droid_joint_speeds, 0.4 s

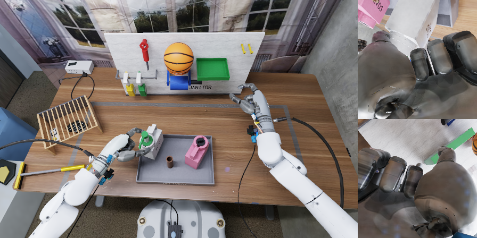R joints -46 -54 -29 -112 24 -18 -31, 661 -215 230, 63 65 -42, -72 70 0, 45, tips -61 -132 236, -57 -186 238, -27 -138 139, -6 -140 136, 14 -147 129. L joints 80 46 2 -117 4 -3 -7, 473 144 141, 22 -76 -61, 96 27 0, 55, tips -66 124 239, -67 194 239, -27 136 142, -7 138 139, 12 145 130. Camera 152 3 853, 52 1 -85, 2 -100 -1

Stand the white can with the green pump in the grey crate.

[0.00, 0.00, 0.00, 0.00, 0.00, 0.00, 0.00, 0.51, 0.000, 0.000, 0.000, 0.000, 0.000, 0.000, 0.000, 0.000, 0.000, 0.000, 0.000, 0.000, 0.000, 0.000, 0.000, -0.08, -0.04, 0.16, 0.24, 0.08, -0.17, 0.10, 0.87, 0.000, 0.000, 0.000, 0.000, 0.000, 0.000, 0.000, 0.000, 0.000, 0.000, 0.000, 0.000, 0.000, 0.000, 0.000]
